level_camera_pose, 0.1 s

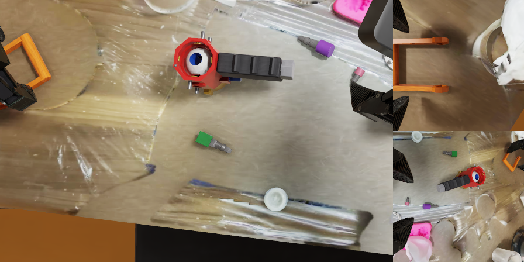R 4 726 137, -52 82 25, 43 0 90, 55. L -501 898 184, -4 100 -1, -49 -1 87, 93. Camera 901, -25 96 9, 97 25 0
R501682284448582525543500590055 L375724296496600499451499587093

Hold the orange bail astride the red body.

L375725296496600499451499587054
